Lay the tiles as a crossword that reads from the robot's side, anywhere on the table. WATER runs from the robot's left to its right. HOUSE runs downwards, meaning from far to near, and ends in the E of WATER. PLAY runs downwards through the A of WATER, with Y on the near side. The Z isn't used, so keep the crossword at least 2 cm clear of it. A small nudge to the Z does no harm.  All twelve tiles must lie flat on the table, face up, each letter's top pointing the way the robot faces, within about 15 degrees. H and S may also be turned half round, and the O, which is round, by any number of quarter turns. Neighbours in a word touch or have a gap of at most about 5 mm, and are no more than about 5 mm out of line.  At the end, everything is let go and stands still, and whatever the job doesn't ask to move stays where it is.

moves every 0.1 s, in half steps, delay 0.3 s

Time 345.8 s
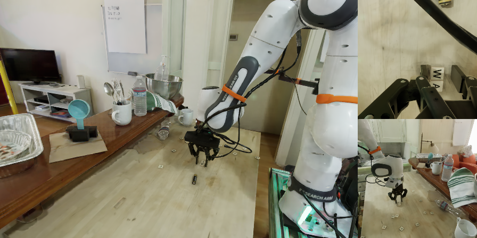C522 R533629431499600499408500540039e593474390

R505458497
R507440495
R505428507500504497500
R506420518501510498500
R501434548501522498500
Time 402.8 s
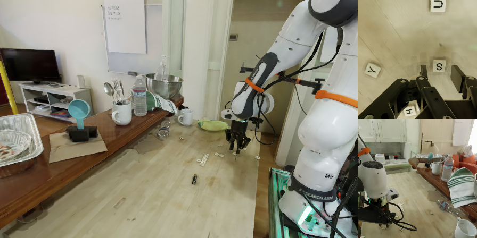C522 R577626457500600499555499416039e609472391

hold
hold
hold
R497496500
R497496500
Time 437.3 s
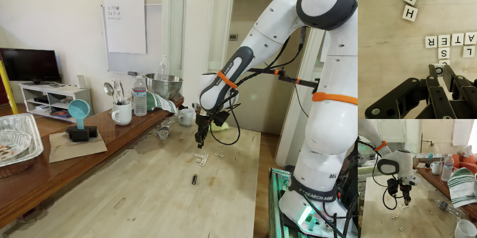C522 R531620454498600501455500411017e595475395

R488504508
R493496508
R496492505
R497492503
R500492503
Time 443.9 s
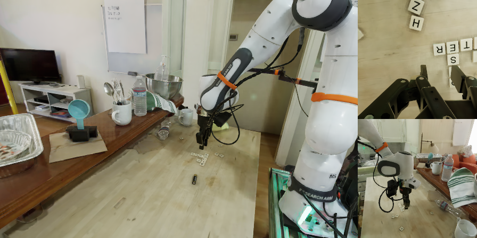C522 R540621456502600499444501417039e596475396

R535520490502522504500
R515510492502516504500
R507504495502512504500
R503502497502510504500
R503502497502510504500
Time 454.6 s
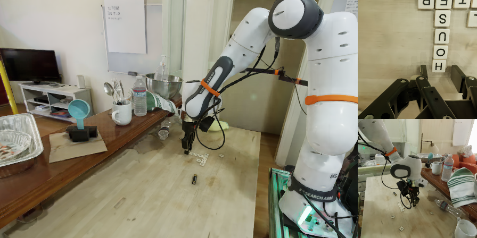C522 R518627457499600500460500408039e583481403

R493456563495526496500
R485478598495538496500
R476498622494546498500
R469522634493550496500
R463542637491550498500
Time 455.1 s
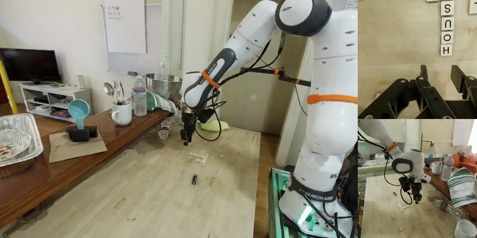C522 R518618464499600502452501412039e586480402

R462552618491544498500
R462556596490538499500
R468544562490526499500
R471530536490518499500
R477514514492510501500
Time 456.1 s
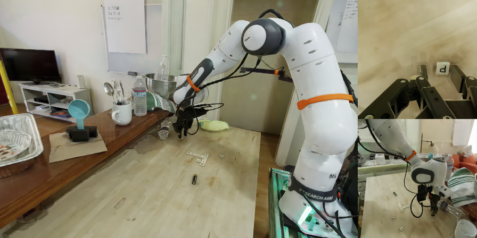C522 R513627494501600503423503436039e574494417

R492496493492502501500
R493498496
R494502498
R497504500
hold
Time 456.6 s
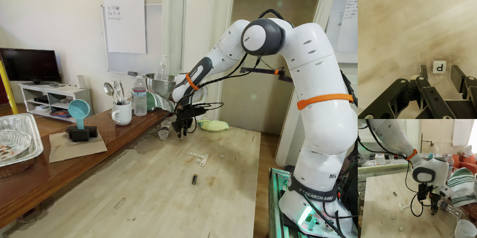C522 R512626494501600500422501438039e574494417

hold
hold
hold
hold
hold
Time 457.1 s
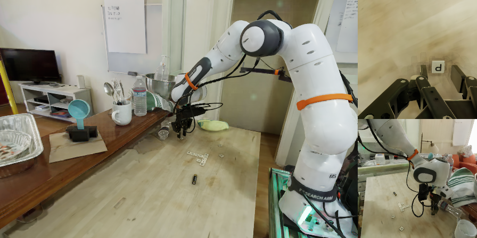C522 R512626494501600499422500437039e573495418

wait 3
R500504497
R498510499
R498512499
R501516498
R500516500
R502516501
R499512502
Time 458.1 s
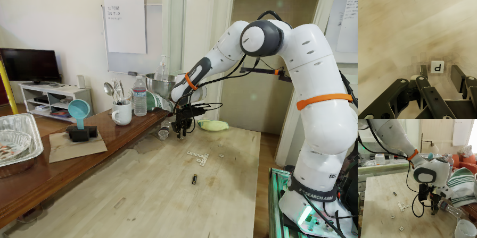C522 R511627493500600499422499437039e573495418

R497510503
R497508503
R497506503
R499506504
R499506504
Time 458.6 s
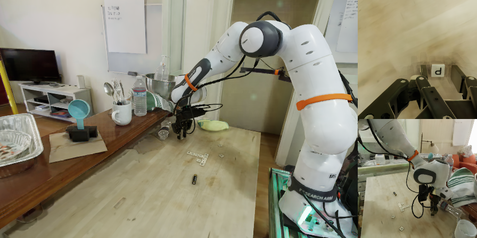C522 R512628493501600498422499437039e573495418

R499506504
R497504503
hold
hold
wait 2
R501498498500498500462
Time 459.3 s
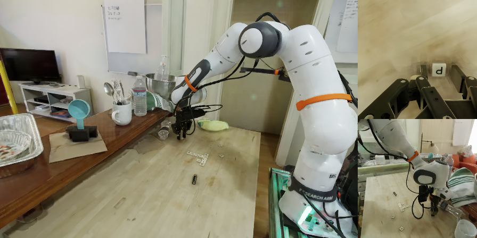C522 R512629494500600499422500437039e573496419

R501498498500498500462
R501500498500498500465
R501500498500500500474
R501500498500500500483
R501498498500500500484
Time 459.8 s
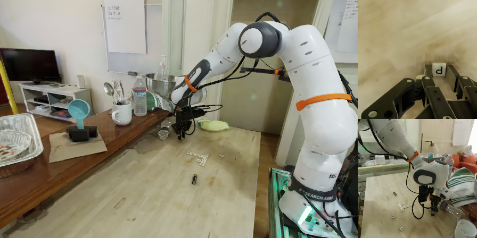C522 R511629494500600499422500437022e573496419

R501494498500500500484
R503490500
R506478500
R510466501
R512448489500496500490
R518434476500494500490
R526432443498486499490
R535434414498480496490
R542448375497472495490
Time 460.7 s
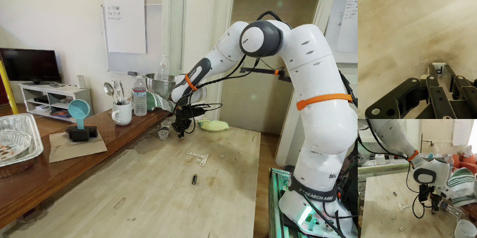C522 R511626495499600500423499436017e574494417

R550460347498464493490
R557478327501458493490
R559492318504454495490
R559512327504456498490
R559524340504458498490
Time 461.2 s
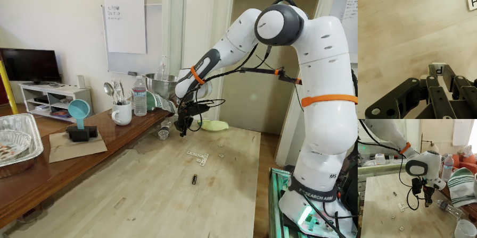C522 R513619479499600498433497426017e580485409

R553532374504466498490
R545534402504472498490
R532524438504480498490
R523516464506486500490
R513504485506490500490
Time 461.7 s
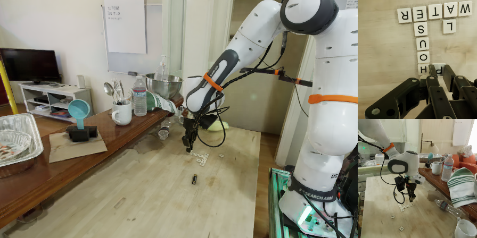C522 R520623449500600497453497412017e587478398

R508496497504494498490
R506492500504496498490
R504490501
R504490501
R504490501
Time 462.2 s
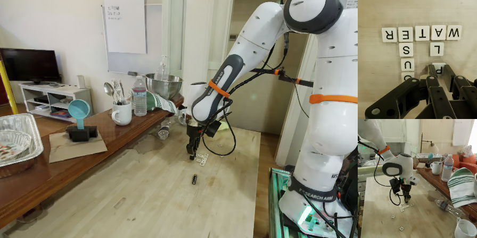C522 R523627442500600498458498409017e588477396

R504492501
R506494500
R506496500
R503498500
hold
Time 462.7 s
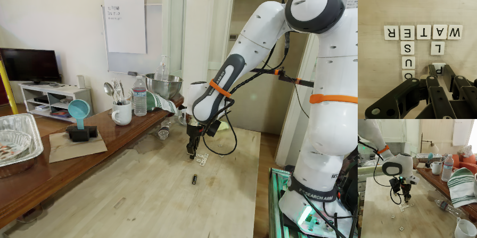C522 R523626442500600499461499408017e588477396

hold
hold
hold
hold
R500508500
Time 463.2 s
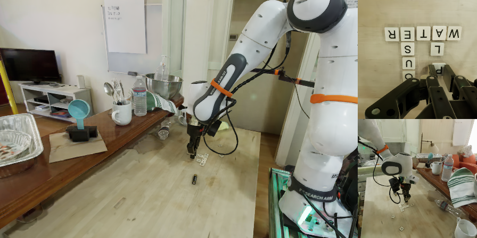C522 R524626442500600500460500408017e589477395

R500514500
R500518500
R499522502
R500522503
R500520503
R500516503
R502514501
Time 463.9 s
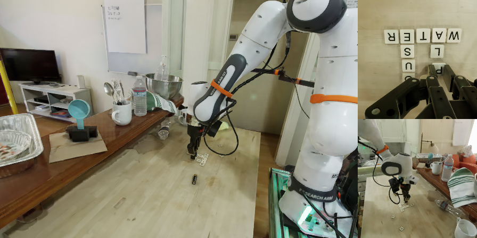C522 R524627442501600499460500409017e589477395

R499512502
R497512503
R495510503
R495510503
R493510505
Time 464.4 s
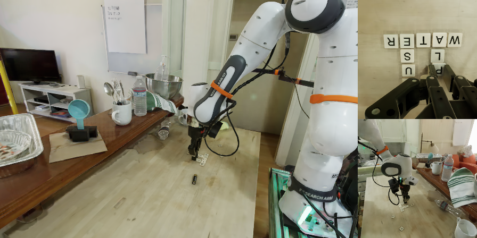C522 R526628441502600499459499409017e588477396

R493510505
R496510505
R497508503
R499506502
hold
hold
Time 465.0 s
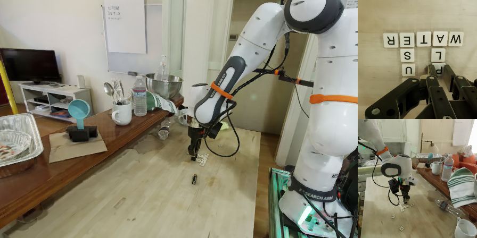C522 R525629442501600499459500409017e588477396

hold
hold
R499498502500498500522
R499498502500498500522
R499496502500498500522
R499494502500498500513
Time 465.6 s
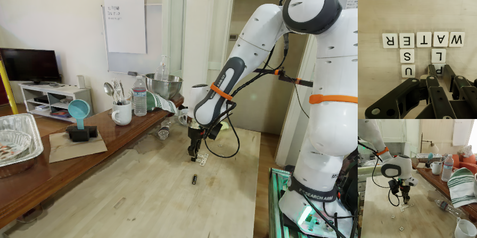C522 R525629442500600500459500409017e587478397

R499490502
R499486502
R500480500
R500474500
R503458500
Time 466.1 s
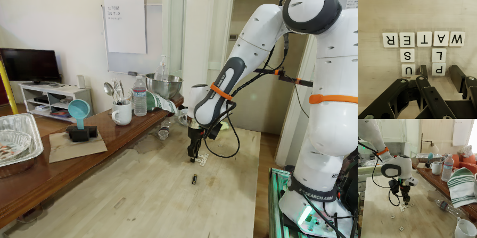C522 R525629442500600500460500408039e587478396

R505442497
R516432503497506497500
R525424508497512497500
R547436525497530497500
R565450538497544497500
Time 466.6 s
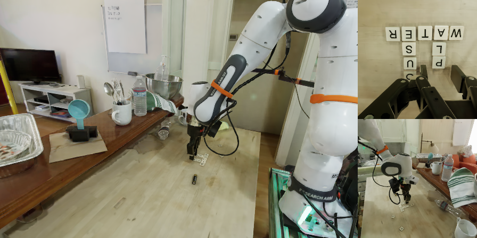C522 R524626443499600501460500409039e589477395

R594470557497566497500
R616484571494580498500
R632498582494594498500
R640506589494602498500
R631520581496600499500
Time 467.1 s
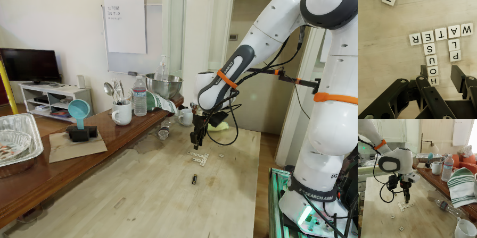C522 R532617452499600501441501420039e597474392

R616534574496594499500
R589544559496578502500
R566552549496566502500
R538546533497546503500
R519536521499532502500
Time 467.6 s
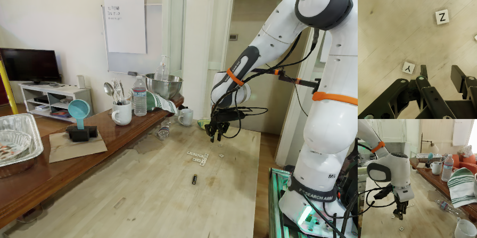C522 R557619470501600501406501465039e601474397

R502522513499520502500
R495512506497514503500
R492504503497510503500
R493502502497508503500
R493502502497508503500
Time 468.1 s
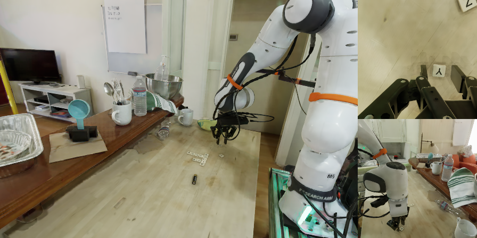C522 R565626475501600501401501487039e598476402

R494502500497508503500
R494502500499506502500
R496502499
R497502497
R497502497
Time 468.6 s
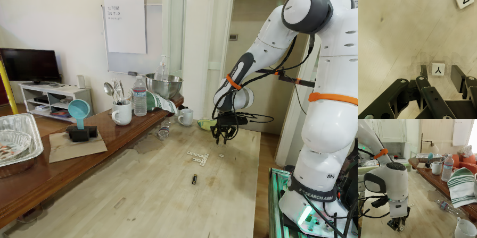C522 R565626476500600500401500490039e598476403

hold
hold
hold
hold
hold
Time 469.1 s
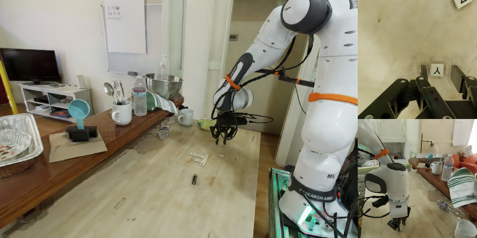C522 R564626475500600500400500491039e597477403

R500504500
R499510502
R499514502
R499516502
R499516502
R500512503
R500508503
R499504504
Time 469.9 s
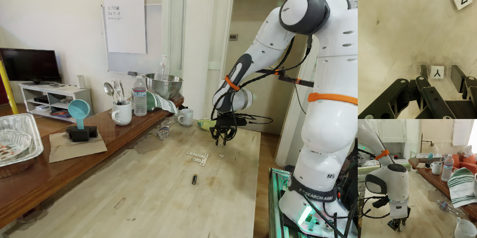C522 R564628475500600499400500492039e597477404

R499502504
R499502504
hold
hold
hold
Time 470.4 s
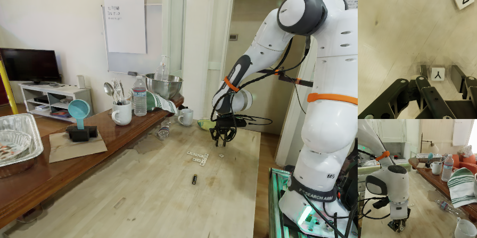C522 R564629475500600499400500492039e596478405

hold
hold
hold
R501500498499498502462
R501500498499498502461
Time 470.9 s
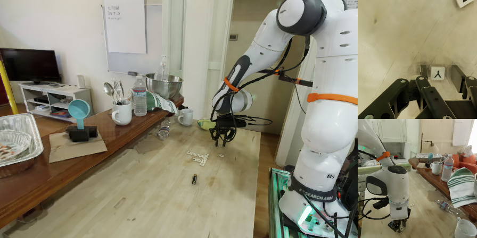C522 R564629475500600500400500492039e596478405

R501500498498500499465
R501500498498500499474
R500500497498500499483
R500500497498500499484
R500492497498500499484
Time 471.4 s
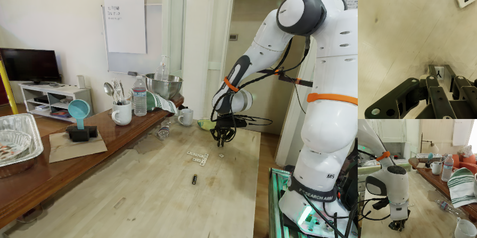C522 R564629476499600500400499491017e596478405

R501484498
R500462497
R500440497
R494426482498490499490
R489418467498480499490
R477432432500460497490
R464450403500440497490
R447474362498414499490
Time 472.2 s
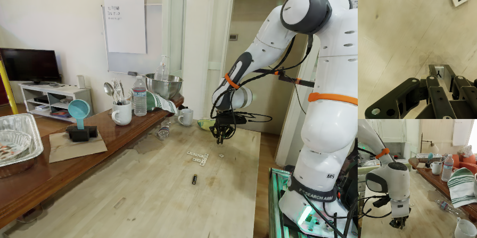C522 R563624476499600499401499488017e598476402

R437490337498396499490
R436508332500390500490
R438520339503390500490
R452530369504406501490
R462536394504420501490
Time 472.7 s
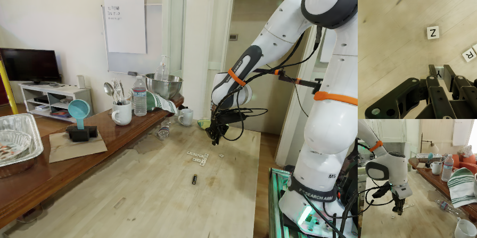C522 R552619458500600498416499446017e602473393

R479530432504444501490
R489526461504462501490
R497516485503480500490
R501510496502488501490
R501504498502492501490
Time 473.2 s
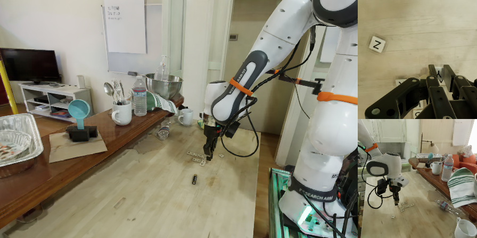C522 R542625436501600498454499411017e601472388

R500502500503496503490
hold
hold
hold
hold
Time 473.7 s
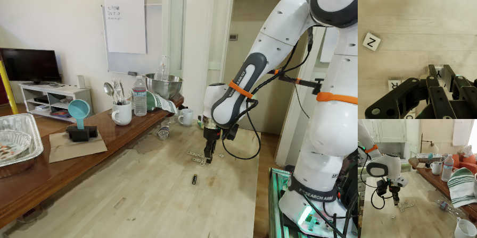C522 R541626435501600498459499409017e599473389

hold
hold
R503498503
R502498501
R502498501
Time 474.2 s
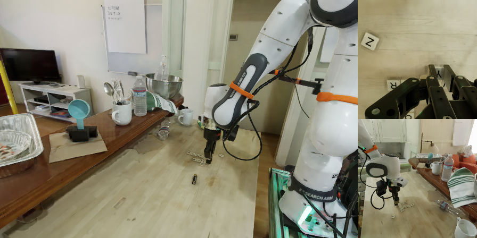C522 R541627434500600499460499409017e599473389

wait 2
R500504500
R500510500
R500514500
R500516500
R497516500
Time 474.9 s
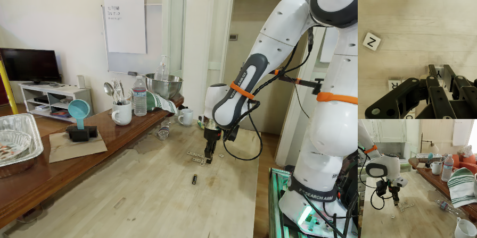C522 R542627435500600499460499408017e599473389

R496514502
R495512503
R495510503
R495508503
R495508503
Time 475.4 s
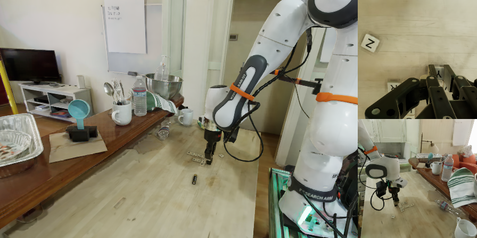C522 R542628434500600500460500408017e598473390

R495506503
R495506503
R493504505
R495502503
R496502502
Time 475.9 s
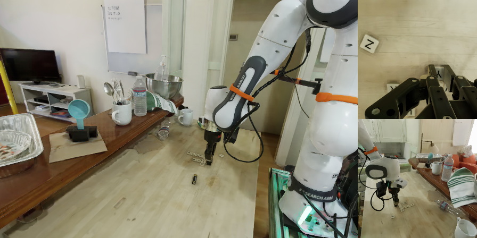C522 R542629434500600500460500408017e598473390

hold
hold
hold
hold
hold
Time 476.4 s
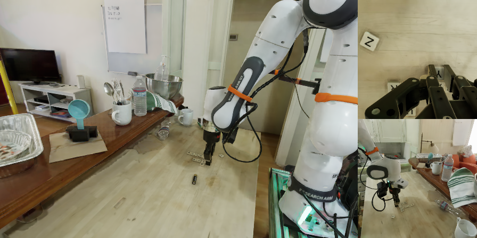C522 R541629435500600500460500408017e596474391

hold
hold
hold
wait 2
R500498497500498500514
R500496497500498500514
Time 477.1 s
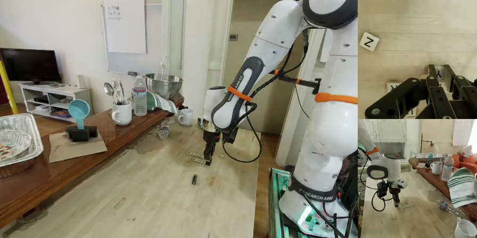C522 R541629435500600499460499409017e596474391

R501496498500498500514
R500494500500498500506
R500490500
R500486500
R503478500
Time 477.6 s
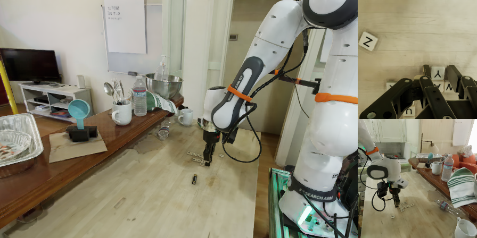C522 R541629435500600499460499408031e596474391

R503472500
R505450497
R507430495
R502398501
R495372506
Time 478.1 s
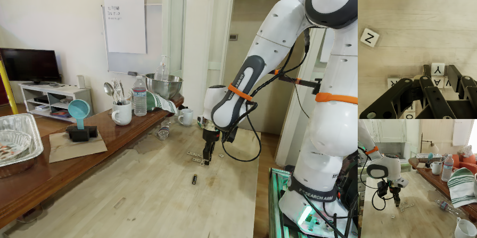C522 R540628435499600500460500408031e598473390

R479364521
R466366534
R448392548
R436418559
R438454557501500493500
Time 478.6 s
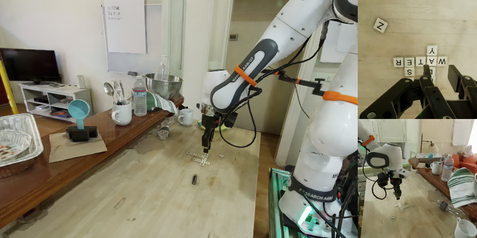C522 R537610437498600499460498408031e609471382

R443482554499500492500
R460502540498500490500
R475512529498500490500
R487512518498500490500
R497508510498500493500
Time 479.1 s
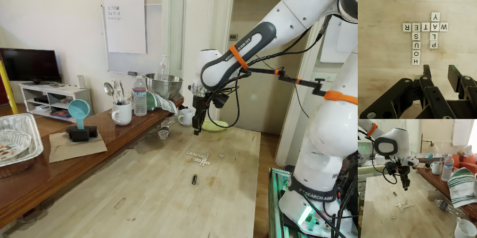C522 R526595445496600501460499408031e611471381

R502504507498500493500
R503502505498500493500
R503500505498500493500
R503500505500500494500
R503502505
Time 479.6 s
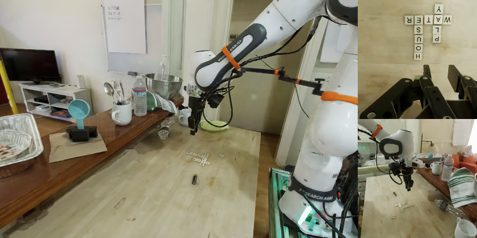C522 R523597447498600500460499408031e606471384

R503504505
R505504504
R505502504
R505500504
R503498503
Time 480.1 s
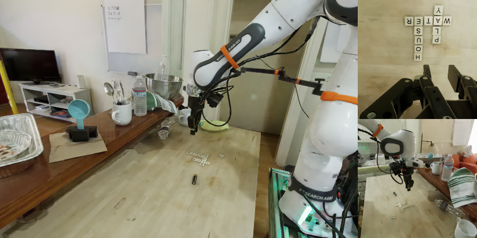C522 R523597448499600499461499408031e605471385

R503498503
hold
hold
hold
hold
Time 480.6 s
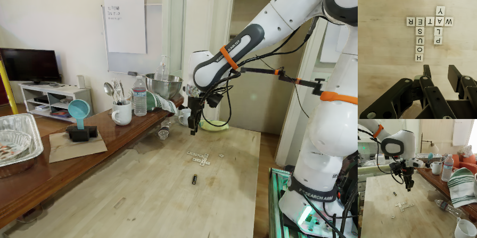C522 R523597448500600500461500408031e605471385

hold
hold
hold
hold
hold
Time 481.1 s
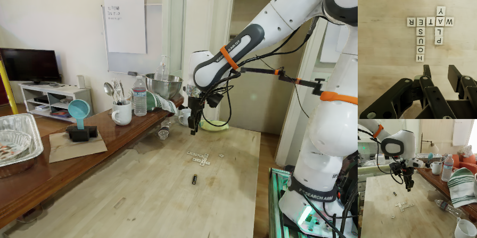C522 R523597448500600500460500408031e605471385

hold
hold
hold
hold
hold
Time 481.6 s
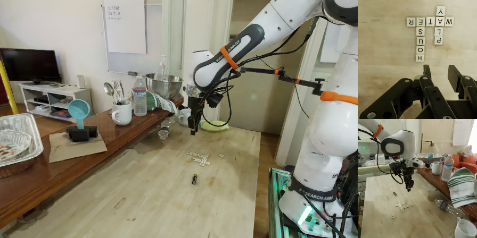C522 R523597448500600500460500408031e605471385

hold
hold
hold
hold
hold
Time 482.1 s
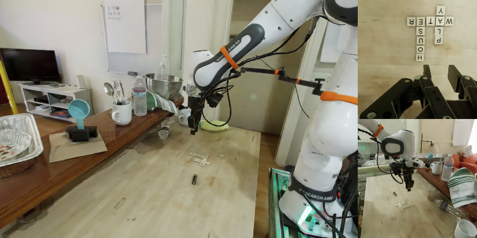C522 R523597448500600500460500408031e605471385

done
